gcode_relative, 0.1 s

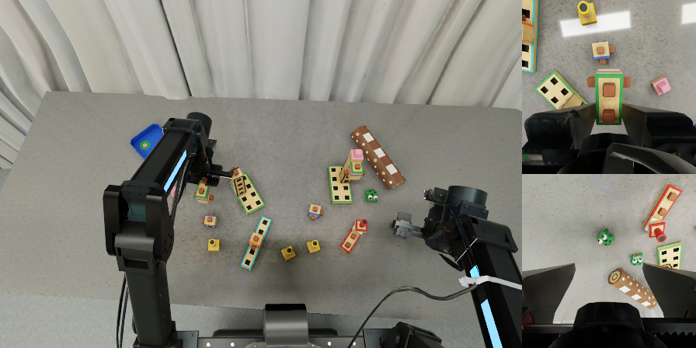R 246 -334 193, 28 -8 -96, 32 95 1, 79. L 410 200 141, -2 1 -100, 20 98 1, 31. Camera 55 30 936, 43 1 -90, -1 -100 -2

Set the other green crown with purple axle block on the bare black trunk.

T2 G91 G1 X-2.2 Y-10.0 Z9.3 A0.0 B-0.1 C3.8 S0.0
